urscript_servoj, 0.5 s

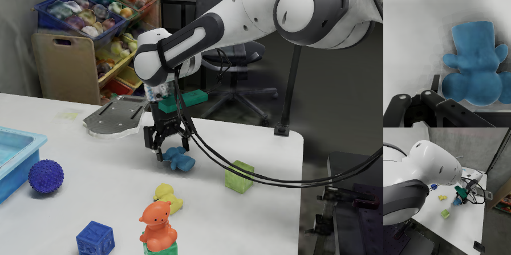R joints -38 79 15 -49 -12 108 12, 600 -329 18, -23 22 -95, 62 79 4, 87. Camera 333 551 644, 21 -84 -50, -97 -24 0
servoj([-0.6638, 1.3802, 0.2569, -0.8498, -0.2110, 1.8896, 0.2014])
rq_move(2)

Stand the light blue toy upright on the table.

servoj([-0.6724, 1.3702, 0.2586, -0.8914, -0.2136, 1.9418, 0.1907])
rq_move(0)
